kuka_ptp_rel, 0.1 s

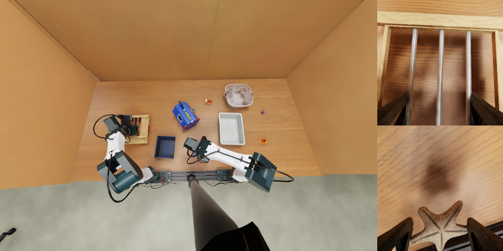R joints 60 88 52 -56 0 84, 121 -47 57, -2 -4 -100, -42 -91 4, 60. L joints 33 87 50 -25 17 27, 315 399 81, 52 -1 -85, 4 -100 3, 59. Camera 19 35 896, 35 -1 -94, -2 -100 0

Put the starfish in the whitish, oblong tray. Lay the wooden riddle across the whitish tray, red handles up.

R: PTP_REL {A1 -2.97, A2 -1.42, A3 0.67, A4 -2.05, A5 0.00, A6 -1.31}
R: GRIP(20.2)
L: PTP_REL {A1 0.01, A2 -0.29, A3 1.44, A4 -2.00, A5 0.06, A6 -0.03}
L: GRIP(18.2)
